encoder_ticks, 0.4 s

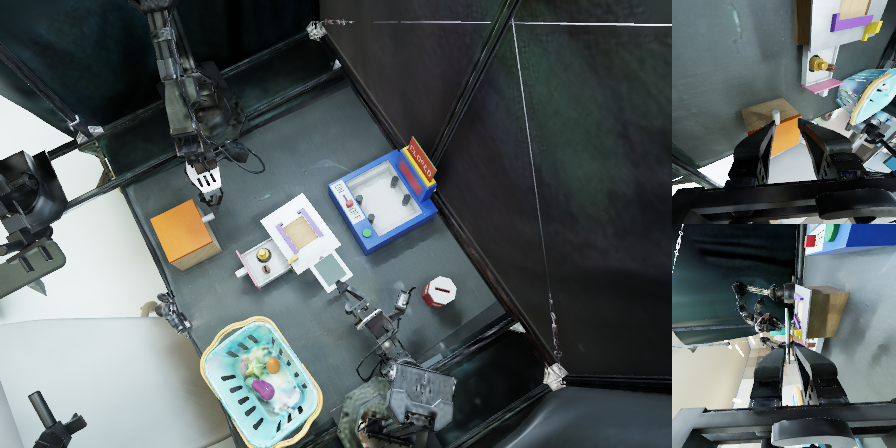R joints -44 10 74 -48 -85 94, 69 -150 146, -9 100 -3, -1 -4 -100, 5. L joints -18 -22 44 2 42 -108, -99 175 150, -11 -42 -90, 0 -91 42, 33. Camera -33 -301 1193, 15 26 -95, 86 -50 0
1552,2161,2895,1499,1084,3123,5,1847,1792,2548,2071,2523,814,33

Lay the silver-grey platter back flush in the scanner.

1552,2161,2895,1499,1084,3123,0,1924,1685,2732,2109,2223,842,34
